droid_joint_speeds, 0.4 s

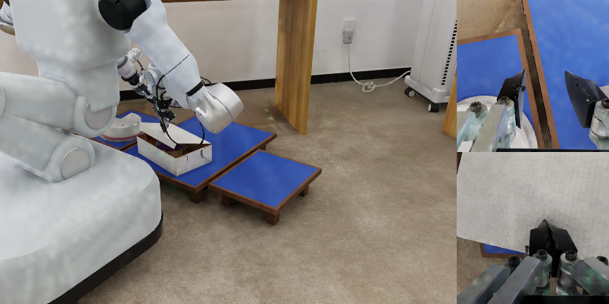R joints -37 56 -34 115 110 -13 67, 330 7 231, 28 30 -91, -13 -93 -34, 0. L joints 17 -31 47 -107 -89 21 -38, 496 213 241, 57 -12 -81, -20 -98 0, 40. Camera -823 -1100 959, 73 51 -46, 58 -82 0

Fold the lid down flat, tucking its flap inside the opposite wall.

[-0.05, 0.01, -0.04, -0.10, -0.09, 0.01, -0.12, 1.00, 0.00, 0.00, 0.00, 0.00, 0.00, 0.00, 0.00, 0.60]
